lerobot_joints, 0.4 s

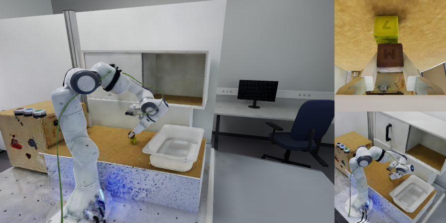R joints -31 -8 -4 -136 31 93 82, 351 -81 64, -11 71 -70, -99 -14 0, 36. Camera -616 -633 561, 92 28 -29, 29 -96 0
{"j1.pos": -30.7, "j2.pos": -7.8, "j3.pos": -4.0, "j4.pos": -136.2, "j5.pos": 30.5, "j6.pos": 93.0, "j7.pos": 82.2, "grip.pos": 45}

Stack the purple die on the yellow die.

{"j1.pos": -30.3, "j2.pos": -7.1, "j3.pos": -4.1, "j4.pos": -134.8, "j5.pos": 30.0, "j6.pos": 93.5, "j7.pos": 82.8, "grip.pos": 0}
